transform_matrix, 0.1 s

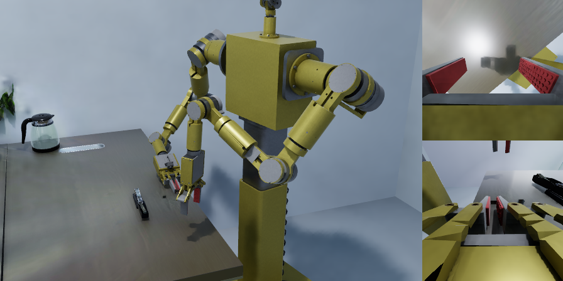R 262 -225 19, 21 93 -30, 97 -22 0, 11. L 380 80 99, 4 -6 -100, -85 -53 0, 83. Base. Camera 1122 1330 872, -52 -78 -34, -83 55 0
right matrix: 0.069 0.975 0.213 0.262 0.290 -0.224 0.931 -0.225 0.955 -0.002 -0.298 0.019; gripper: 0.011
left matrix: 0.533 -0.845 0.035 0.380 -0.843 -0.534 -0.061 0.080 0.070 0.003 -0.998 0.099; gripper: 0.083
base: 0.000 0.000 0.000

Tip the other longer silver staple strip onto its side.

right matrix: 0.069 0.975 0.213 0.263 0.290 -0.224 0.931 -0.225 0.955 -0.002 -0.298 0.017; gripper: 0.005
left matrix: 0.533 -0.846 0.035 0.380 -0.844 -0.534 -0.059 0.080 0.069 0.002 -0.998 0.099
